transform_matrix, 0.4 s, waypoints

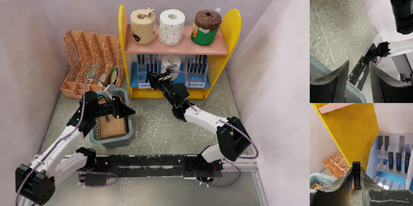R 366 -12 309, 80 56 21, 60 -74 -32, 12. L 201 77 239, 39 -90 -20, -53 -40 75, 35. Camera -178 -8 951, 51 -3 -86, -1 -100 3
right matrix: 0.021 0.597 0.802 0.366 -0.383 -0.736 0.558 -0.012 0.923 -0.319 0.214 0.309; gripper: 0.012
left matrix: 0.754 -0.526 0.394 0.201 0.187 -0.402 -0.896 0.077 0.630 0.749 -0.205 0.239; gripper: 0.035

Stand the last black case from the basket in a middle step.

right matrix: -0.142 0.384 0.912 0.436 -0.249 -0.906 0.342 0.011 0.958 -0.179 0.224 0.298; gripper: 0.000
left matrix: 0.780 -0.324 0.536 0.202 0.217 -0.663 -0.716 0.120 0.588 0.675 -0.447 0.236
